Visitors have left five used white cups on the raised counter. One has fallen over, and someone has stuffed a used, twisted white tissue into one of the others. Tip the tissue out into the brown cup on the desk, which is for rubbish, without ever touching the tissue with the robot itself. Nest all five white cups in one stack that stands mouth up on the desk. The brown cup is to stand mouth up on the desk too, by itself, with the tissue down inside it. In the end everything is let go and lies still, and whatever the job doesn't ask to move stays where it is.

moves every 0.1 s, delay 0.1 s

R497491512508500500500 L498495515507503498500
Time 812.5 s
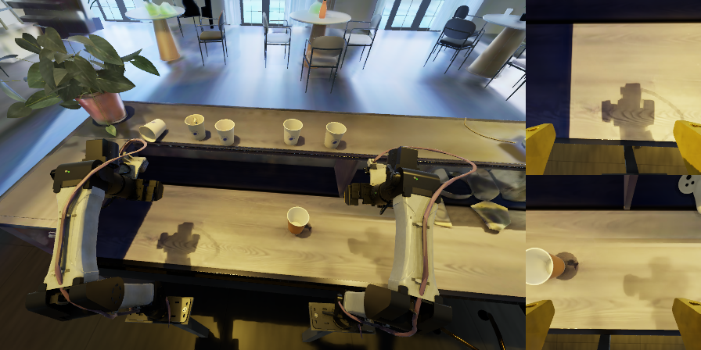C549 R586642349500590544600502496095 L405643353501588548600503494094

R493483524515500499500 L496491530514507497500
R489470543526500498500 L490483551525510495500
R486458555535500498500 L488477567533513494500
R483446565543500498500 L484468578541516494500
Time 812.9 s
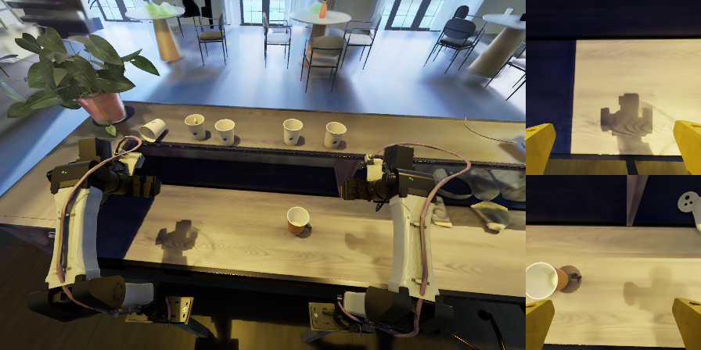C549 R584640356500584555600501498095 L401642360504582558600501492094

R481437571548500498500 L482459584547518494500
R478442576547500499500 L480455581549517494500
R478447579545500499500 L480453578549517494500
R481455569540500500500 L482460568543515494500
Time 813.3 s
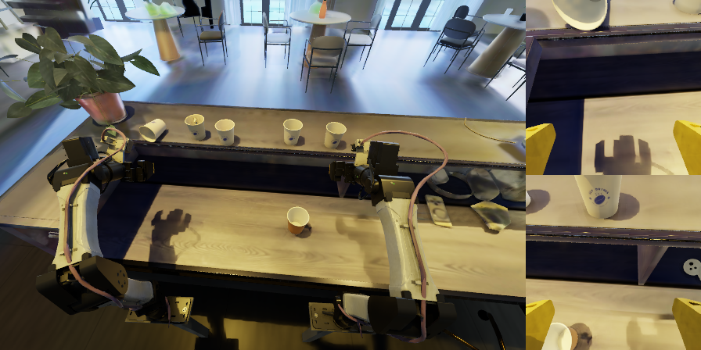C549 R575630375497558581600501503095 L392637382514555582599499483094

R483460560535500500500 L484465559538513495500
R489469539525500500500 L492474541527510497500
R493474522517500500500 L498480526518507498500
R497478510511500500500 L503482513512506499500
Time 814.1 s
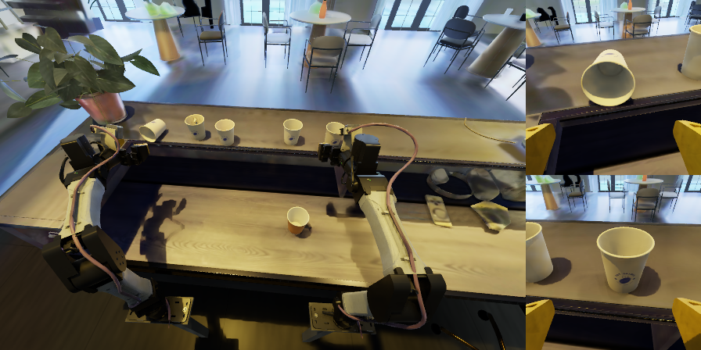C549 R569623392495531595600500506095 L385630401525524594596502474094

R499493502503500501500 L502496503503503500500
R499494502503500501500 L502496503503502500500
R499493502503500501500 L501496503503502500500
R499493502503500501500 L501496503503502500500
R499493502503500501500 L501497503503502500500
R499493502503500501500 L501497503503502500500
R499493502503500501500 L501497503503502500500
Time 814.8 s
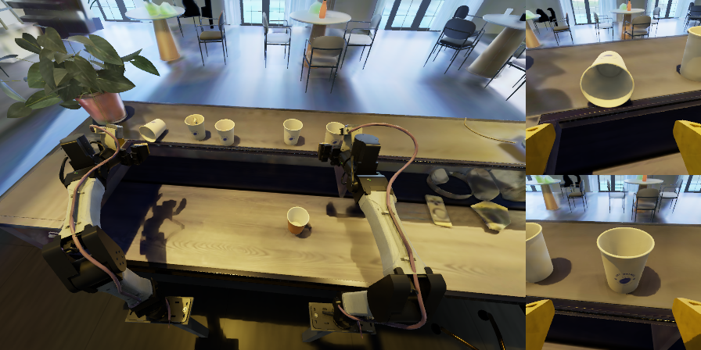C549 R569623392495530595600500506095 L385629401526523594596502473094

R499494502 L501497503502502500500
R499495502 L501498503502502500500
R499497501 L501498503502502500500
R499498501 L501498503502502500500
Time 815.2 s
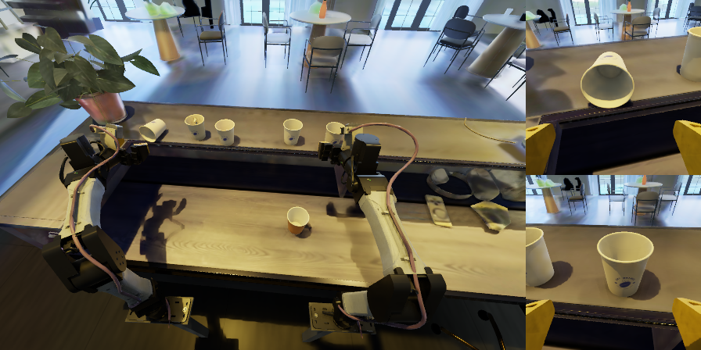C549 R569622393495529596600500506095 L385629401526523594596502473094

R499498501 L501498503502502500500
L501498503502502500500
L501497502
L501496501
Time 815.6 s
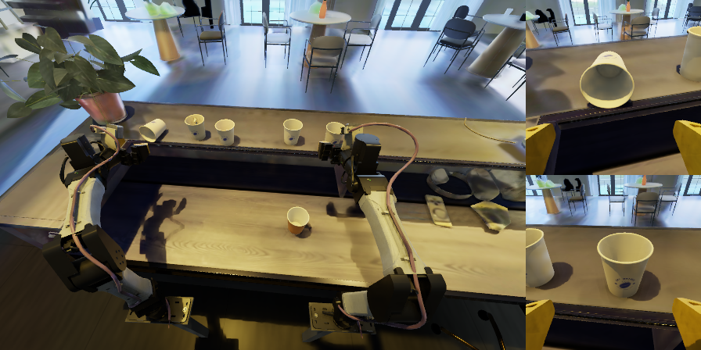C549 R569621393495528596600500506095 L386630401527523594596502472094

L501496500
L501496500
L500497500
L500497500
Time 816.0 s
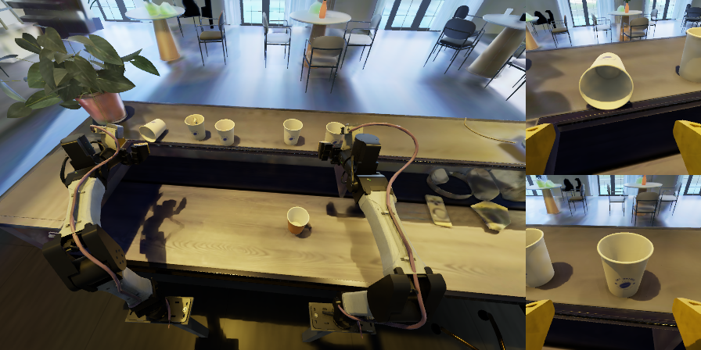C549 R568622393494528596600500506095 L386629402527522594596502472094

R499498500 L500497500
R499498500 L500497500
R500498500 L500497500
R500498500 L500497500
L500497500
R512493504501503499500 L496493507502501501500
R523488508501507499500 L491488514
R523488521503506499500 L496489524503500501500
R520492530503505499500 L504494528503499501500
R513502536502503499500 L510503527
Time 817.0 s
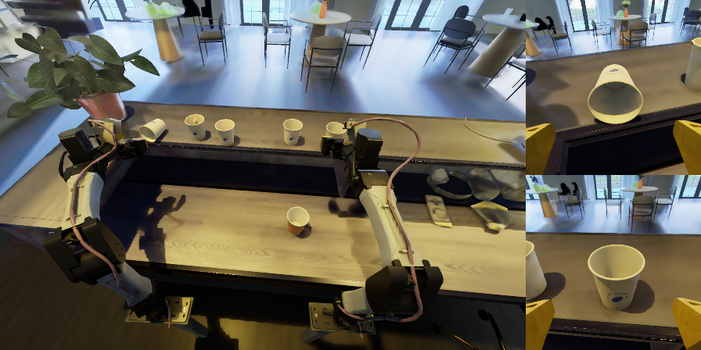C549 R572619398497526596600500503095 L384626407528519594596504471094

R509508539 L512505528
R509507538 L509504527
R509503537 L505503526501497501500
R508499533502502499500 L505502526502497501500
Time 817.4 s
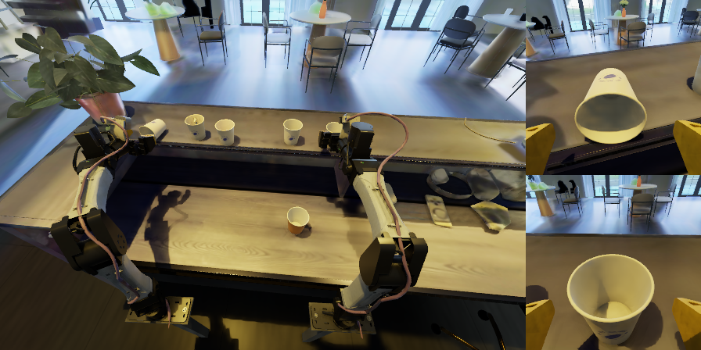C549 R572624411498528596600500502095 L388630415530519594595503469094

R508498529 L506503527502497501500
R508497518 L507504525
R507498509 L507504524501498501500
R507497503501502499469 L504501517
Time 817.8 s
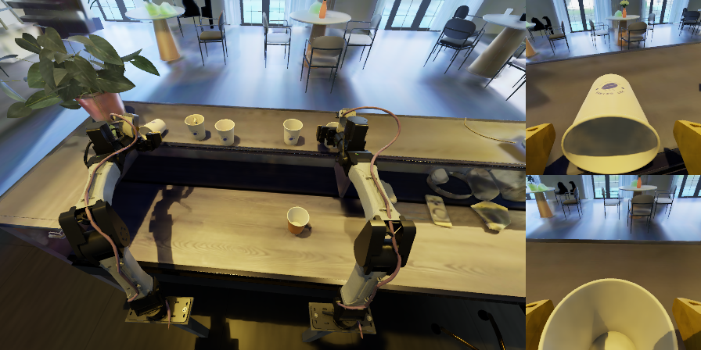C549 R572625420498527596600500502095 L390632423529519594595503469094

R507495502501502499469 L502499511
R507498502500502499484 L501497505501498501469
R507502501499502499500 L500497504501498501469
R506497498496502500500 L501499504500499500483
